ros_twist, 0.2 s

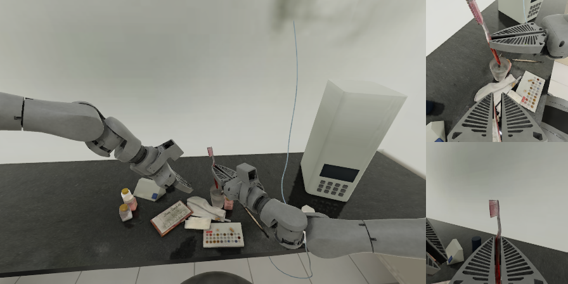R 431 22 209, 81 57 -12, 57 -82 -2, 9. L 358 125 172, 31 -48 -82, -84 -54 0, 15. Base. Camera -116 26 650, 86 1 -50, 2 -100 1

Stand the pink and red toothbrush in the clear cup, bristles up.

right_twist: {linear: {x: 0.010, y: -0.022, z: -0.066}, angular: {x: 0.00, y: -0.03, z: -0.02}}
right_gripper: {position: 0.003}
left_twist: {linear: {x: 0.000, y: 0.000, z: 0.000}, angular: {x: 0.00, y: 0.00, z: 0.00}}
left_gripper: {position: 0.015}
cmd_vel: {linear: {x: 0.000, y: 0.000}, angular: {z: 0.00}}
